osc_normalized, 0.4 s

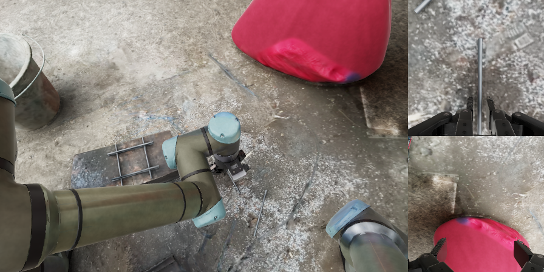R 378 -530 432, 48 1 -88, -4 100 0, 88. L 309 -76 -7, -5 -11 -99, -45 89 -7, 19. Camera 80 3 771, 42 0 -91, 0 -100 0

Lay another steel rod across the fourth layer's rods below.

[0.000, 0.000, 0.000, 0.000, 0.000, 0.000, -1.00, 0.004, -0.003, -0.016, 0.015, 0.001, 0.002, 0.99]
